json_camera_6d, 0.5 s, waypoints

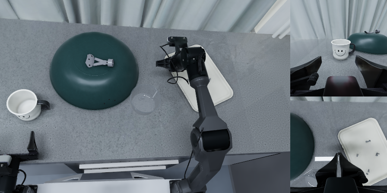R 109 -123 899, -17 0 99, 99 -1 17, 4. L -426 128 729, -9 -87 49, 98 0 19, 100. Camera 847, 16 -40 -90
{"right": {"position": [0.109, -0.123, 0.899], "rotation": [-0.011, -1.000, -0.001, 0.986, -0.011, 0.165], "gripper": 0.004}, "left": {"position": [-0.426, 0.128, 0.729], "rotation": [0.170, -0.500, -0.849, 0.981, 0.004, 0.194], "gripper": 0.100}}

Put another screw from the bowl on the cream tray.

{"right": {"position": [0.151, -0.179, 0.934], "rotation": [0.055, -0.997, -0.050, 0.986, 0.047, 0.158], "gripper": 0.000}, "left": {"position": [-0.426, 0.128, 0.729], "rotation": [0.170, -0.500, -0.849, 0.981, 0.004, 0.194], "gripper": 0.100}}
